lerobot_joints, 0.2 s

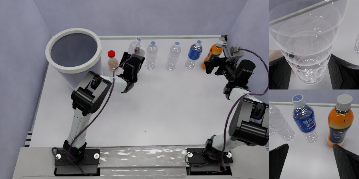R joints -21 86 40 35 -35 3, 426 -360 191, 96 25 -16, 23 -96 -13, 86. L joints -36 124 71 37 -35 11, 508 66 101, 97 1 -23, -8 -94 -33, 62. Camera -168 46 964, 49 -1 -87, -1 -100 0
{"right_j1.pos": -20.7, "right_j2.pos": 85.6, "right_j3.pos": 40.4, "right_j4.pos": 35.3, "right_j5.pos": -35.3, "right_j6.pos": 2.8, "right_grip.pos": 100, "left_j1.pos": -36.5, "left_j2.pos": 124.1, "left_j3.pos": 70.5, "left_j4.pos": 37.0, "left_j5.pos": -35.2, "left_j6.pos": 10.6, "left_grip.pos": 72}

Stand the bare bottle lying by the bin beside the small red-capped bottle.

{"right_j1.pos": -18.7, "right_j2.pos": 82.3, "right_j3.pos": 41.2, "right_j4.pos": 28.2, "right_j5.pos": -31.7, "right_j6.pos": 2.0, "right_grip.pos": 100, "left_j1.pos": -36.5, "left_j2.pos": 129.2, "left_j3.pos": 71.2, "left_j4.pos": 55.7, "left_j5.pos": -36.7, "left_j6.pos": 3.1, "left_grip.pos": 55}
